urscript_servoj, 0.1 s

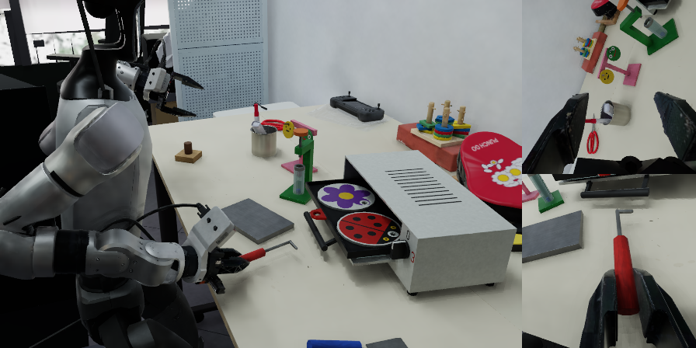R joints 46 -5 5 -44 9 15 22, 177 -123 34, 87 33 -37, 27 -94 -21, 15. L joints 27 33 66 -41 -10 -4 -68, 196 273 202, 88 -31 -35, -45 -37 -81, 59. Camera -17 -776 510, 30 85 -42, 94 -33 0
servoj([0.8069, -0.0950, 0.0919, -0.7638, 0.1574, 0.2684, 0.3896]) # right
rq_move(209) # right
servoj([0.4747, 0.5803, 1.1477, -0.7103, -0.1735, -0.0682, -1.1803]) # left
rq_move(72) # left

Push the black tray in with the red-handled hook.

servoj([0.8057, -0.1308, -0.0082, -0.7704, 0.3808, 0.3161, 0.5362]) # right
rq_move(255) # right
rq_move(68) # left
